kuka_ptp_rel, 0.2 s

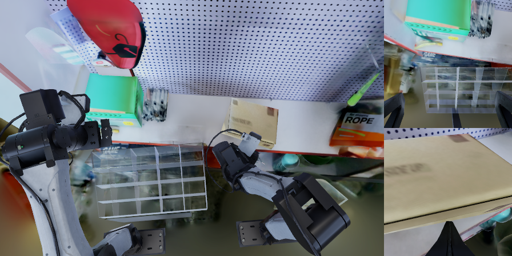R joints 30 88 25 7 53 47, 305 -205 461, 70 -51 -50, -57 -82 3, 0. L joints 13 78 99 -83 6 10, 282 280 718, 47 1 -88, 3 -100 1, 98. Camera 12 15 1300, 41 -1 -91, -8 -100 -2

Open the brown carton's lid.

R: PTP_REL {A1 0.23, A2 -1.48, A3 0.77, A4 -2.46, A5 0.30, A6 0.05}
